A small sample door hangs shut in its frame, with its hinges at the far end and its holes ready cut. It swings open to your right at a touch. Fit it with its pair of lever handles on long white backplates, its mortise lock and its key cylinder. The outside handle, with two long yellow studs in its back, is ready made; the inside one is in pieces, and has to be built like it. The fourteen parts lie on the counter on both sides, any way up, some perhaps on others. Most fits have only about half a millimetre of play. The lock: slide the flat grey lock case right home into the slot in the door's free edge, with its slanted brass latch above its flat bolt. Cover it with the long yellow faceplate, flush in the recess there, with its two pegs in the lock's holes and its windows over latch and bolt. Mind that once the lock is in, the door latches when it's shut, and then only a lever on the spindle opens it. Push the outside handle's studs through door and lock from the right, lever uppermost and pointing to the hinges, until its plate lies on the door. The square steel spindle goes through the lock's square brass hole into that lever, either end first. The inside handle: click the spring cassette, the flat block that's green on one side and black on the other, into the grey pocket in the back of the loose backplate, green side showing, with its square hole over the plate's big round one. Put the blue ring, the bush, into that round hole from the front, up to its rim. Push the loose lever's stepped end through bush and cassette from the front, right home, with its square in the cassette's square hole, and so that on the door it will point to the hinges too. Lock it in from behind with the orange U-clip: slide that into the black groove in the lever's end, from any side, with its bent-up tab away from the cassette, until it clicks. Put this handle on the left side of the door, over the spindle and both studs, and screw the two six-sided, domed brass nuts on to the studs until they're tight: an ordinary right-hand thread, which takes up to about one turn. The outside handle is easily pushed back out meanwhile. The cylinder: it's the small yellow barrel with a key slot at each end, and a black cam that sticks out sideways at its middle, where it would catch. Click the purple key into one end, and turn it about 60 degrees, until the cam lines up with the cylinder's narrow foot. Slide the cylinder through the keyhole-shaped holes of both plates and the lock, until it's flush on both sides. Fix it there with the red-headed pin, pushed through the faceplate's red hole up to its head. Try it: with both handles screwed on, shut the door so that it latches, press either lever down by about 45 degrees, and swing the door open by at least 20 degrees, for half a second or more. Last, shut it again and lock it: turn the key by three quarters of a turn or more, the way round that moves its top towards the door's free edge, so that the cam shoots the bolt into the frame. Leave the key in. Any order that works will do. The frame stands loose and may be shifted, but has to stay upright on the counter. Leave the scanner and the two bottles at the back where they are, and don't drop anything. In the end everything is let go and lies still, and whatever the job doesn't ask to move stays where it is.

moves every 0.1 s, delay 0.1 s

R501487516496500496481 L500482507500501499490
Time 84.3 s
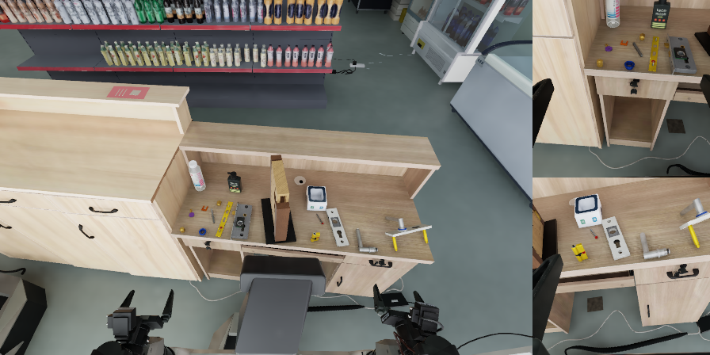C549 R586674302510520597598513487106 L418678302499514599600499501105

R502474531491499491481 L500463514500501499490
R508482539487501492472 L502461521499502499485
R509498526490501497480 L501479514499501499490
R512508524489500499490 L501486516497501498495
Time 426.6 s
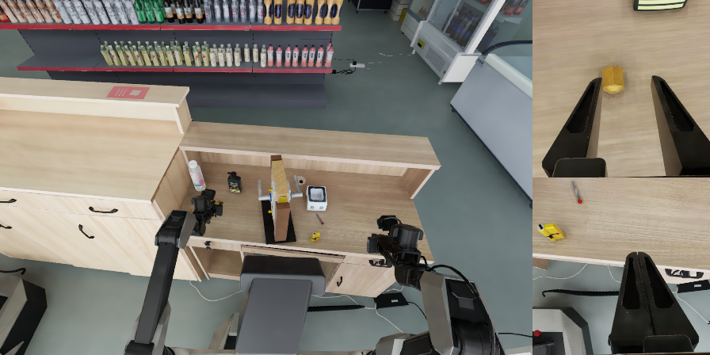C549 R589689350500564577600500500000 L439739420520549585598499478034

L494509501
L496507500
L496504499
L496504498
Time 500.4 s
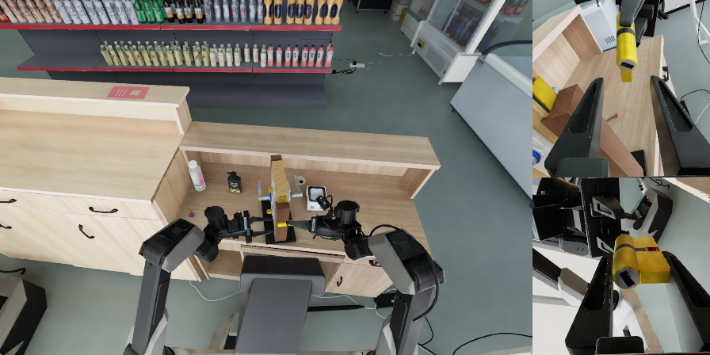C549 R516675353404516525525589538033 L505675351599497511511538408032

L510499500
L510499500
L510498501
L506499500
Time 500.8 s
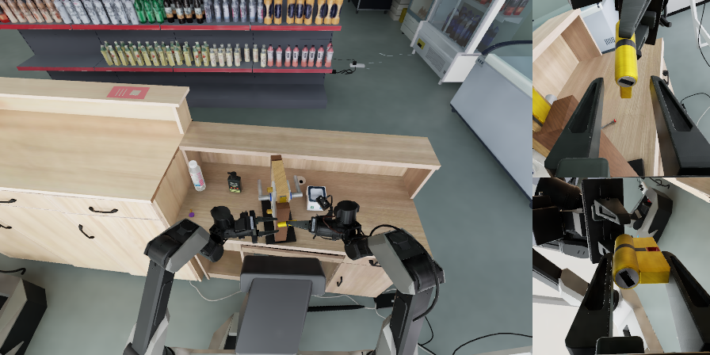C549 R516675353404516525525589538033 L508675351599496511511538408032

L505500500
L506500501
L508499501
L507499501
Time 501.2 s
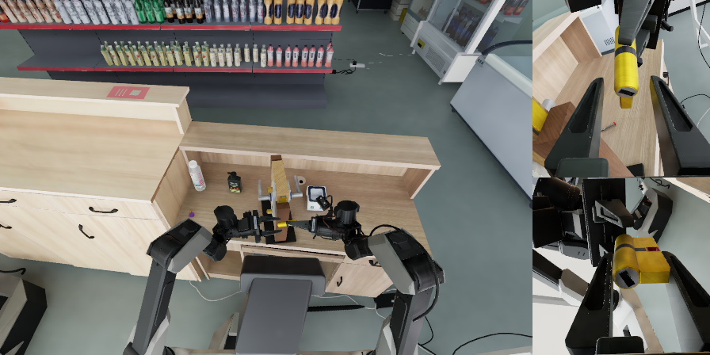C549 R516675353404516525525589538033 L511675352599496511511537408032

L504499500
hold
L500500500501500500481
L500500500501500500481
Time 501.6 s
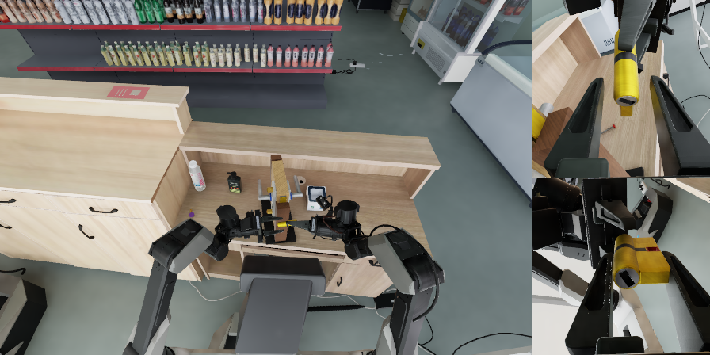C549 R516675353404516525525589538033 L512675351599496511511538408024

L500500500501500500490
hold
hold
hold
L500500500500500500484
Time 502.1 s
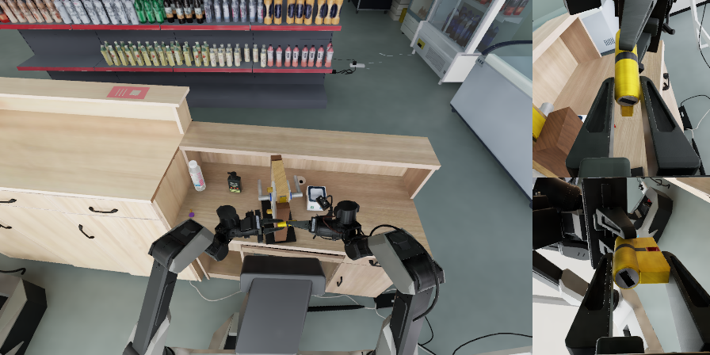C549 R516675353404516524525589538033 L512675352599496511511538408017

hold
hold
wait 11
R500500500500501500515
R500500500500501500515
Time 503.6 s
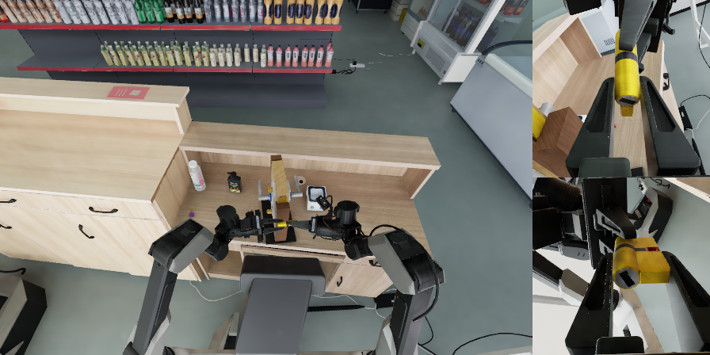C549 R516675353404516525525589538040 L512675352599497511511537408017

R500500500500500500513
hold
hold
hold
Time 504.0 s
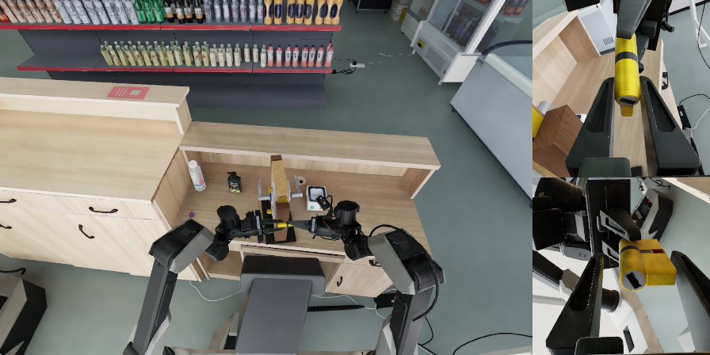C549 R516675353404516525525589538047 L512675352599497511511537408017

hold
R510498499
R520496497
R521498500501505497500
R516501503501509495500
R508500501501505497500 L488507506497500502490
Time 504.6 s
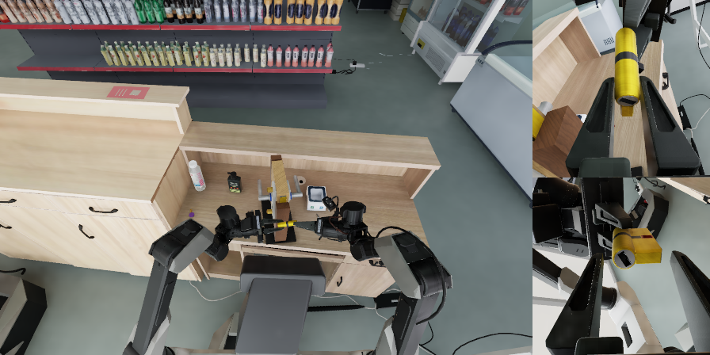C549 R522675352406520529530588536047 L512675352599497511511537408017

R504498500 L476515511494499505490
R502499500 L468520516492497506490
R492504505500505497500 L467520516492497506490
R483508509500509495500 L469520515492498506490
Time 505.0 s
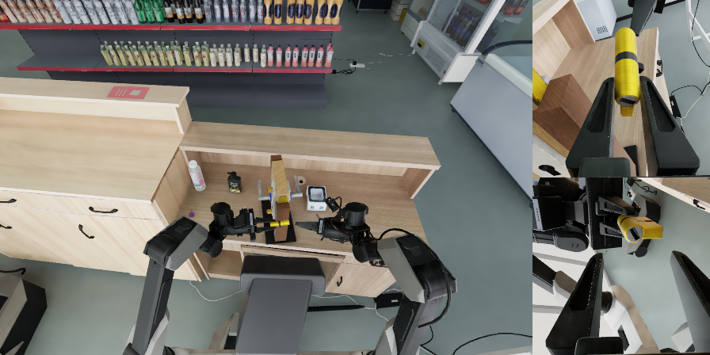C549 R523676354409522534534587535047 L502681356599504511509530405017

R477509506500508495500 L472518515492498506490
R477510505500507495500 L473519517493498506490
R477511506499508494500 L473520518493498506490
R477511506499508494500 L473522519492498506490
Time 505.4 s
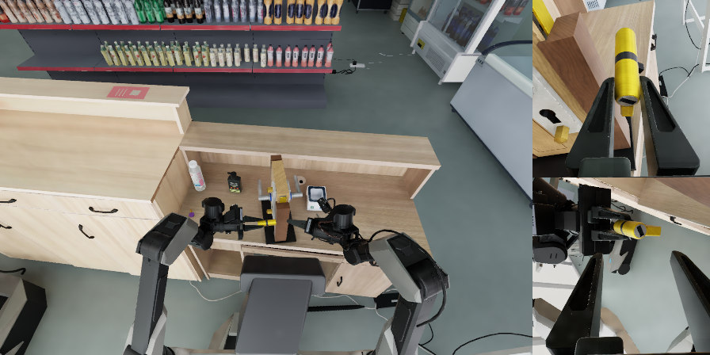C549 R515679358417530547547584529047 L492689362598515512509521403017

R475511506499508494500 L480522523491498505490
R475512506499508494500 L486521528492498503490
R476512505499507494500 L489520528494499503490
R476512505499508494500 L493520531494499502490
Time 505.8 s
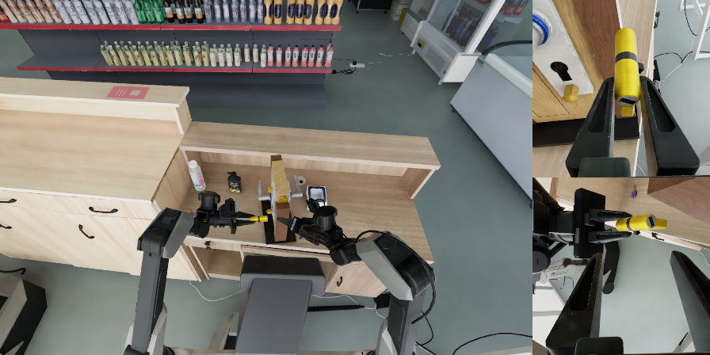C549 R507684362429538559559579520047 L486698373597523512510510401017

R476513506499508494500 L497519533494499501490
R476512505499507494500 L499518532495499501490
R473515508499510493500 L500518532495499502490
R469517510499512492500 L500518533495499502490
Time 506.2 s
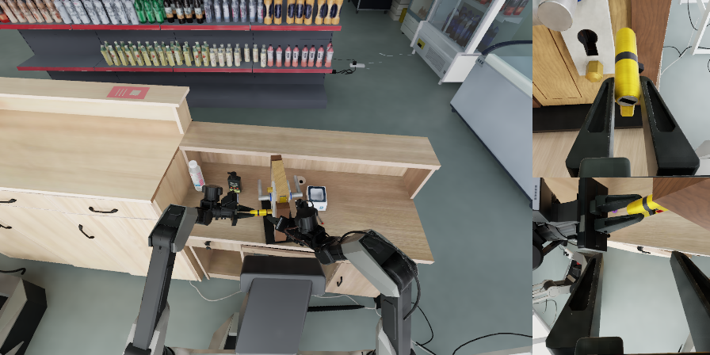C549 R499688366444545570568572509047 L486705385596526511511502401017

R476514504499506495500 L500511521
R475515504498506494500 L500506511
R475516509499512491500 L501504507499499500490
R470513510501513491500 L505503505
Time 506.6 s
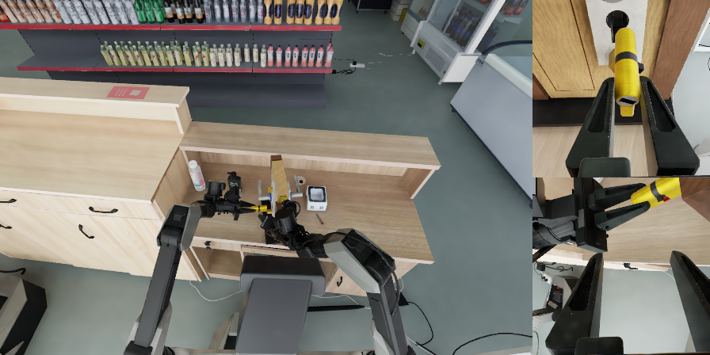C549 R492691371461550577576565496047 L487707390596527512512501401017

R473515508500512491500 L508503502498500500490
R482511508501512491500 L506502501
R489506508503513490500 L503501500
R496500507505513490500 L502501499
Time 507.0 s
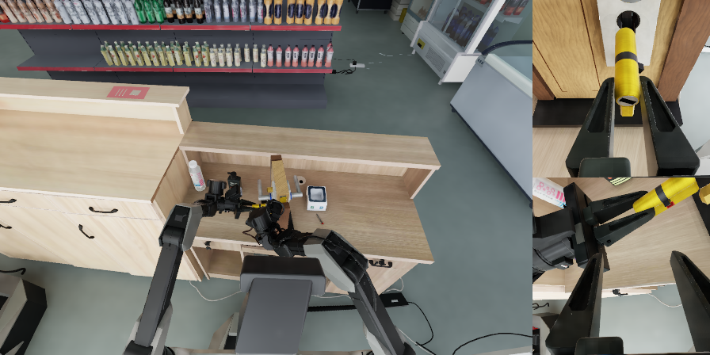C549 R488693374481552583582555484047 L487708391595527512513501401017

R501497507506512491500 L501501499
R505495506505511492500
R506495505504509493500 L501501499
R504495504504507494500
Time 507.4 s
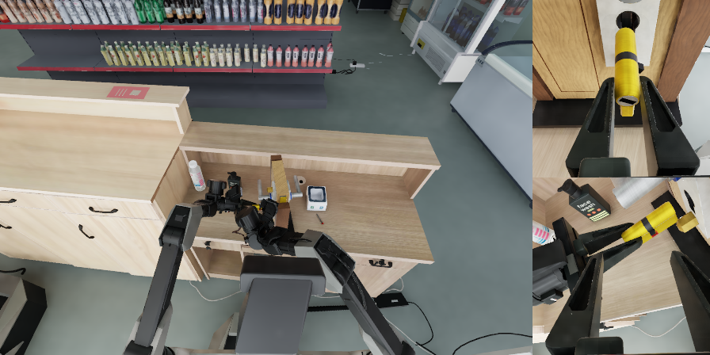C549 R490690377502547588584547473047 L487708391595527512513500401017

R501499502502504497500
R501500501502503497500
R503498502503504496500
R503497503503505496500
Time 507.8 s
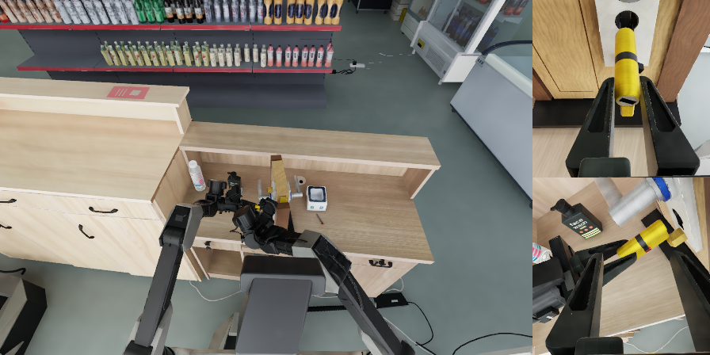C549 R492689378512542590585543469047 L487708391595527512513500401017

R503497503502505496500
R502498502502504496500
R501499501501502498500
R499502500
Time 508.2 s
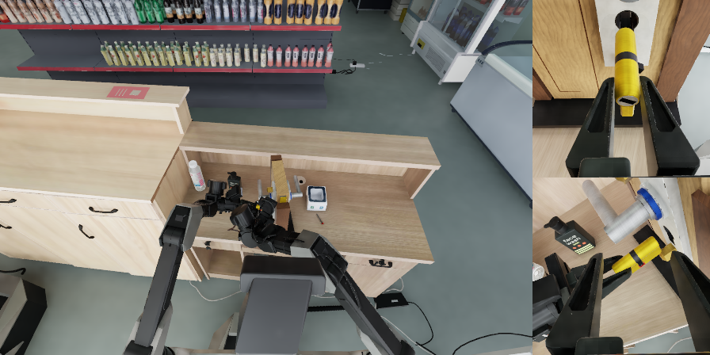C549 R494687379518540590585540466047 L487708391595527512513500401017

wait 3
L503501500501501499490
L506501499
L507500500
L507499500501500499490
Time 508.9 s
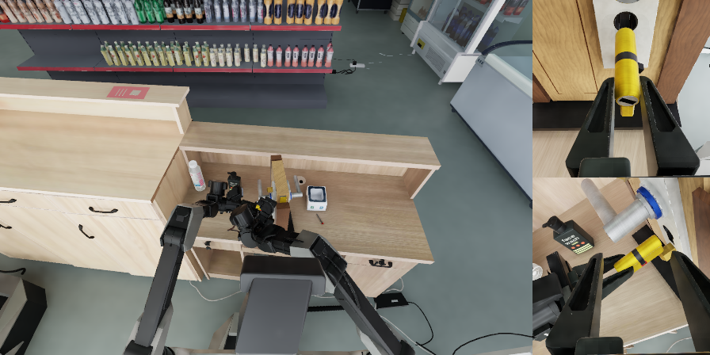C549 R494688379518540590585540466047 L490708391596526511512500401017

L506498502
L506499501
L503501500
hold
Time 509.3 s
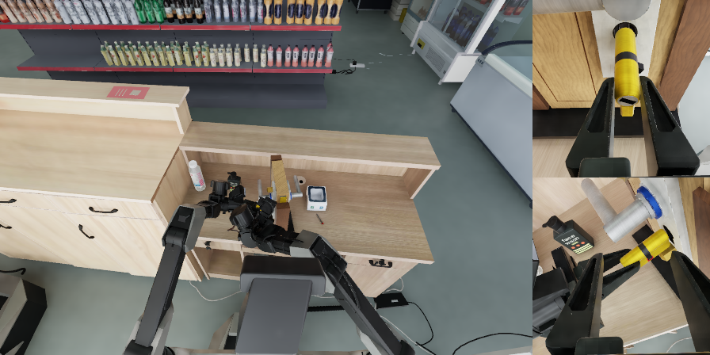C549 R493688379518540590585540466047 L491708391596526511512500401017

hold
hold
hold
L501500500
L503500500
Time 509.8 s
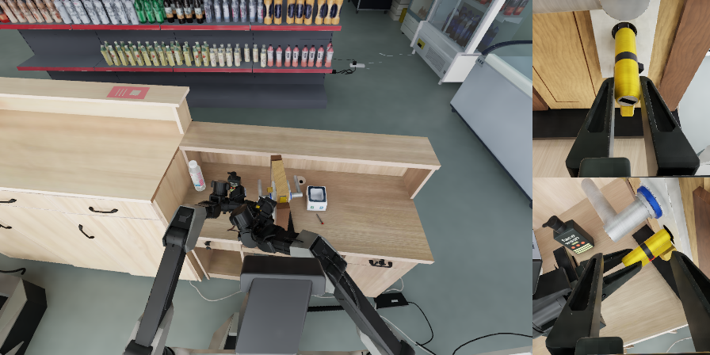C549 R493688379518540590585540466047 L491708391596525512512501401017

L504501500
L506501499
L506500500
L507500500
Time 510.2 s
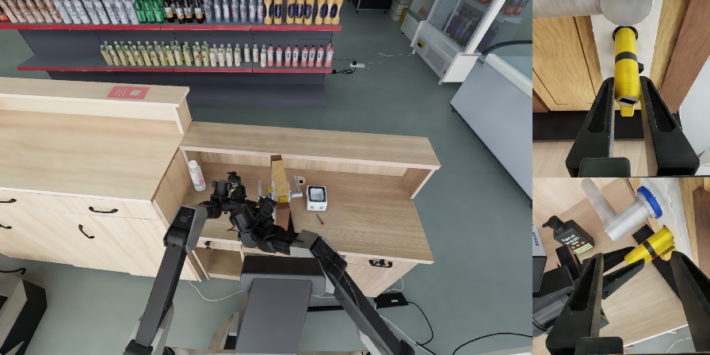C549 R493688379518540590585540466047 L493708391596526512512500401017

L508499501
L509500501
L507500500
L507500500
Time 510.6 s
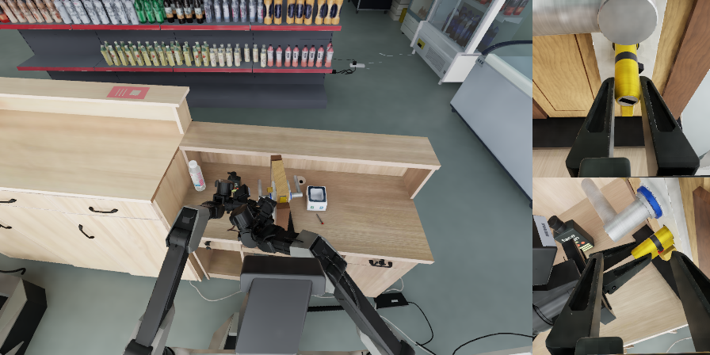C549 R493688379518540590585540466047 L496708391596526512512501401017

L508500501
L507500500
L507500499
L508500500
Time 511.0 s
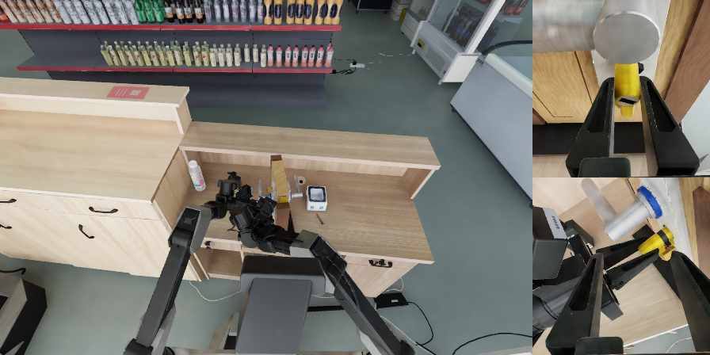C549 R493688379518540590585540466047 L498708392596526512512501401017

L506500500
L506500499
L505500499
L506499498
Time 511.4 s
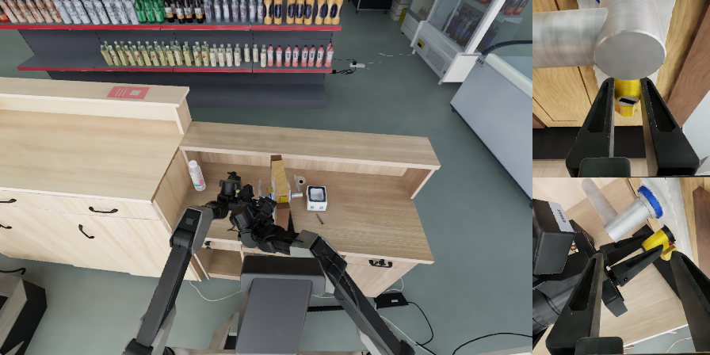C549 R493688379518540590585540466047 L499708392596526512513501401017

L507499497500502499490
L500500500500500500490
hold
hold
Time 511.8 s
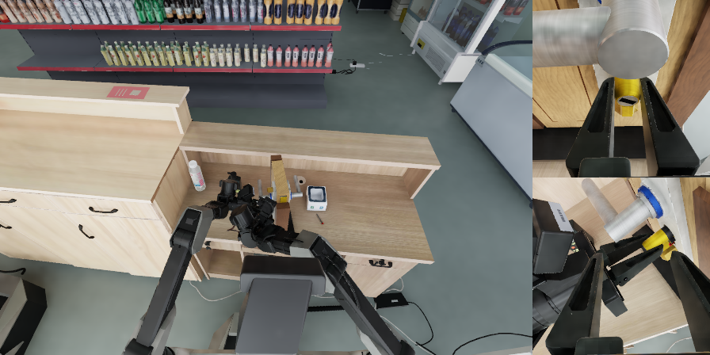C549 R493688379518540590585540466047 L499708392596525512512500401017

hold
L501499500500500500514
hold
L501500499500500500513
hold
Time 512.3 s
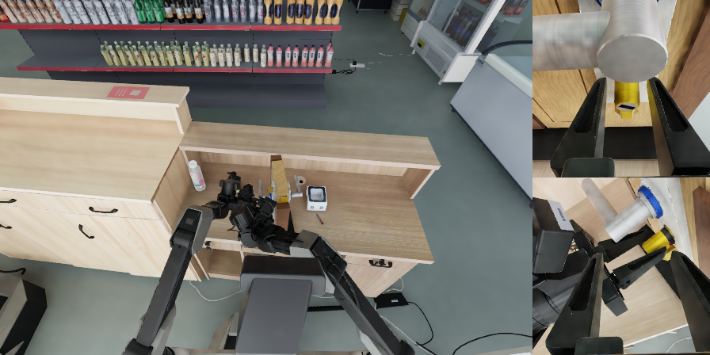C549 R493688379518540590585540466047 L500707392596525512513501401031

hold
L500502499
L500502499
hold
L488498499
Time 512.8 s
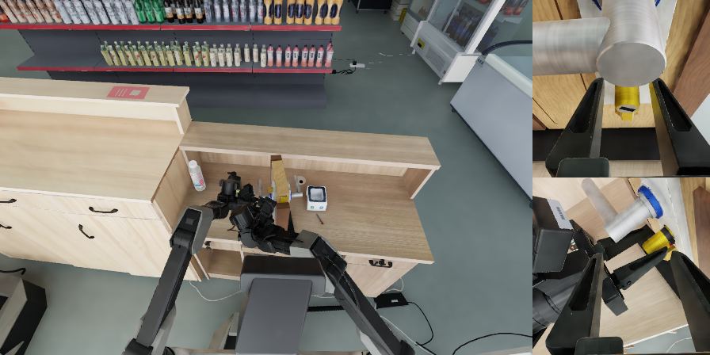C549 R493688379518540590585540466047 L500708392596525512512500401031

L477494498
L467495500500495500500
L459499505499489501500
L462508505497485502500
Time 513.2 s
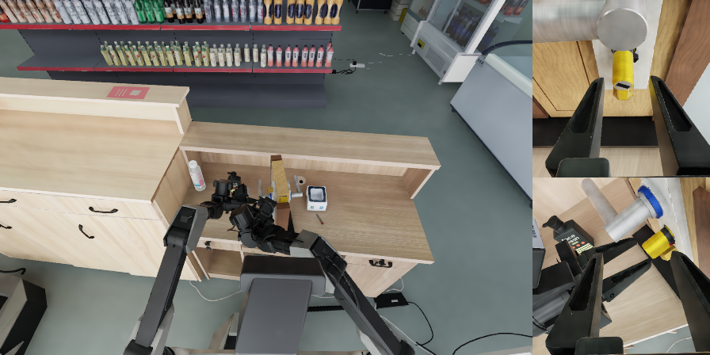C549 R493688379518540590585540466047 L488707392594526520521499402031

L466512505497482502500
L468514503497482502500
L468514502497482502500
L467513504497482502500
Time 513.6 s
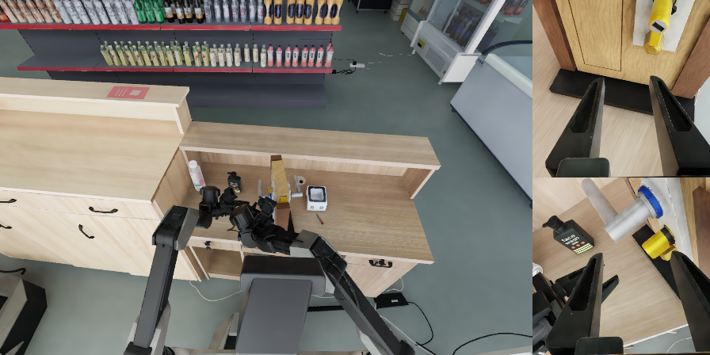C549 R493688379518540590585540466047 L478712394587530540542496410031

L468513504497482502500
L468513504497482502500
L468513503497483502500
L467513503497482502500
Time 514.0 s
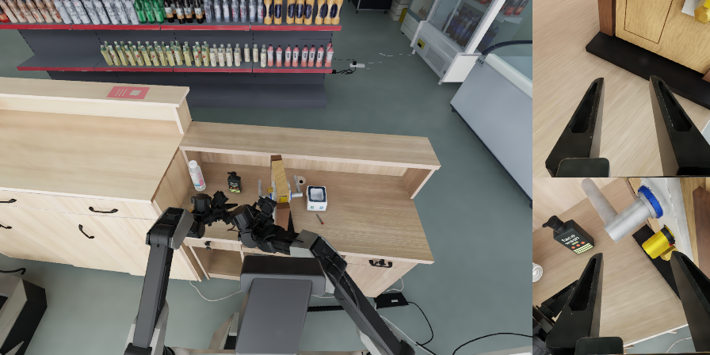C549 R493688379518540590585540466047 L466717397573535559564494423031

L467513504497482501500
L468514503496482501505
L467516503496482502505
L468517502496483502500
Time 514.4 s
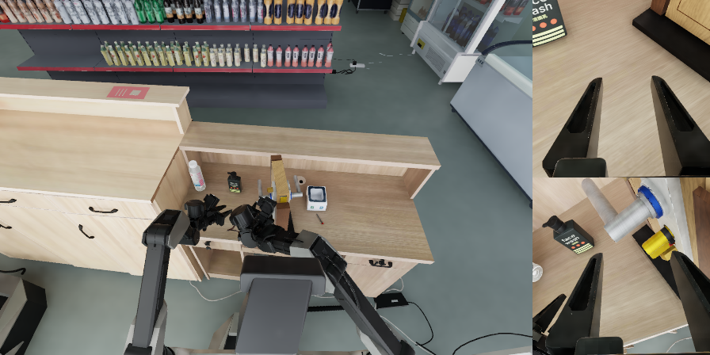C549 R493688379518540590585540466047 L452723399552540575584493446036

L467516503496482502500
L467514503497482502500
L468514503497482502500
L468514503497482502500
